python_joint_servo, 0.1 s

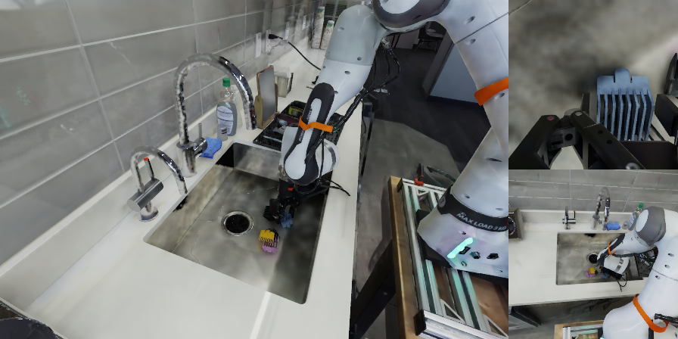R joints -22 46 12 -135 10 176 7, 426 -42 22, -5 18 -98, 54 83 12, 66. Camera 337 568 688, 26 -75 -60, -93 -37 5
arm.servo_j([-0.392, 0.808, 0.208, -2.348, 0.183, 3.066, 0.126])
arm.gripper.move(0.066)

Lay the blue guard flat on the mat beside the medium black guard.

arm.servo_j([-0.394, 0.801, 0.209, -2.355, 0.183, 3.066, 0.126])
arm.gripper.move(0.025)
